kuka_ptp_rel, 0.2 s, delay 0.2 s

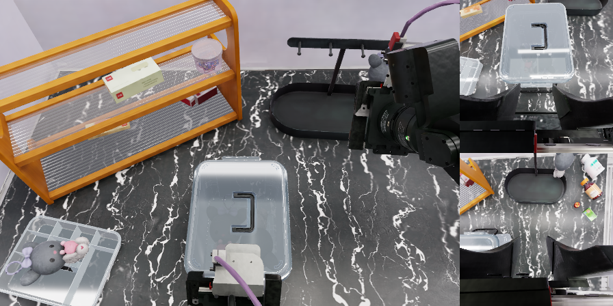R joints 21 84 76 -37 12 18, 373 -192 213, 73 4 -68, -2 -100 -7, 57. L joints -88 92 65 -59 -61 -85, 140 27 135, 88 0 -48, -1 -100 -2, 70. Camera 4 0 705, 56 7 -83, 4 -100 -6

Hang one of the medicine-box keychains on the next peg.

R: PTP_REL {A1 0.01, A2 0.06, A3 0.04, A4 -0.08, A5 -0.09, A6 0.00}
R: GRIP(57.0)
L: PTP_REL {A1 0.12, A2 -0.36, A3 2.23, A4 -2.46, A5 0.02, A6 0.22}
L: GRIP(29.0)
